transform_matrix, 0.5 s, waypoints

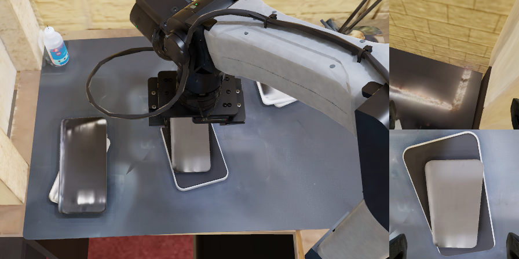R 275 -126 79, 6 1 -100, -30 -95 -3, 82. L 271 274 313, 83 -1 -55, 0 -100 2, 98. Camera -5 4 721, 37 -18 -91, -36 -93 4
right matrix: 0.952 -0.300 0.057 0.275 -0.301 -0.953 0.012 -0.126 0.051 -0.029 -0.998 0.079; gripper: 0.082
left matrix: 0.555 0.004 0.832 0.271 0.021 -1.000 -0.009 0.274 0.832 0.023 -0.555 0.313; gripper: 0.098

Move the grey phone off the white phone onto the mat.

right matrix: 0.952 -0.305 -0.003 0.279 -0.305 -0.952 -0.003 -0.124 -0.001 0.004 -1.000 0.028; gripper: 0.081
